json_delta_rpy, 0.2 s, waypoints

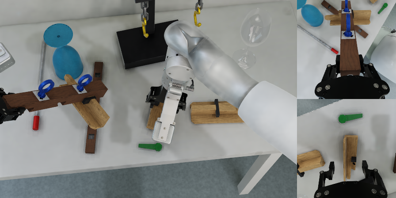R 544 -12 110, 6 12 -99, 22 97 13, 56. L 492 316 258, 34 -47 -82, -82 -57 -2, 34. Camera 93 53 1040, 45 -2 -89, -5 -100 0

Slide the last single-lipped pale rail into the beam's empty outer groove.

{"right": {"position": {"x": -1.3, "y": 3.2, "z": 3.1}, "rotation": {"roll": -0.2, "pitch": 0.0, "yaw": 0.2}}, "left": {"position": {"x": -4.0, "y": 7.2, "z": -1.0}, "rotation": {"roll": 0.1, "pitch": 0.1, "yaw": -0.1}, "grip": 0.00}}
